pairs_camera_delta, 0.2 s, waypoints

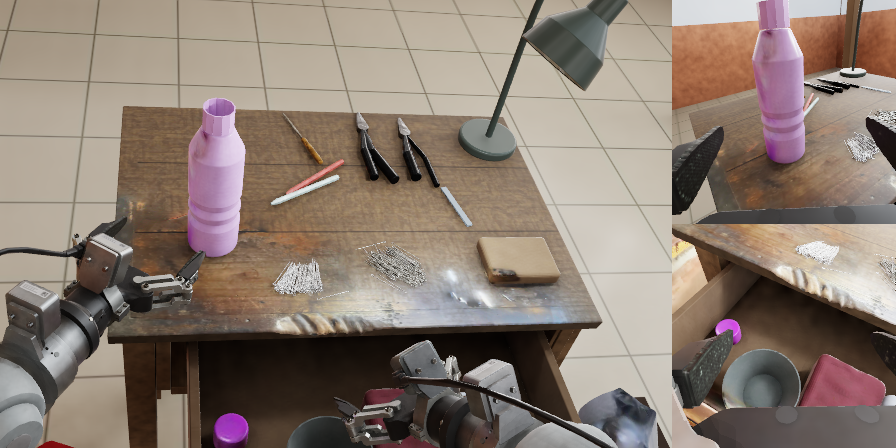R 40 180 903, -48 -10 87, 82 -40 41, 100. L -200 13 925, 37 -51 78, 91 38 -19, 100. Camera 817, 15 -71 -69

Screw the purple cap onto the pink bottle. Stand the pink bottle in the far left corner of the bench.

R: position x=-30 y=-2 z=+11 rotation rx=-3.0 ry=-3.2 rz=-8.2 | L: position x=+3 y=-14 z=+14 rotation rx=+1.1 ry=+1.5 rz=+0.2
